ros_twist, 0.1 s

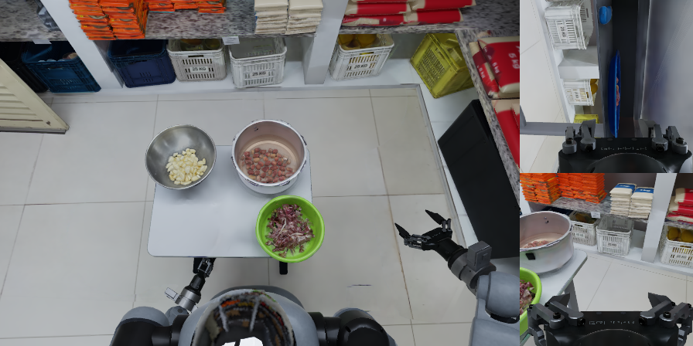R 301 -471 410, 77 30 -57, 36 -93 0, 102. L 285 138 25, 89 -45 -8, 8 -3 100, 59. Camera 57 -15 1344, 38 -2 -92, -2 -100 1

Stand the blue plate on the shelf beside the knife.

right_twist: {linear: {x: 0.000, y: 0.000, z: 0.000}, angular: {x: 0.00, y: 0.00, z: 0.00}}
right_gripper: {position: 0.102}
left_twist: {linear: {x: -0.049, y: 0.034, z: 0.014}, angular: {x: 0.02, y: 0.08, z: -0.02}}
left_gripper: {position: 0.060}
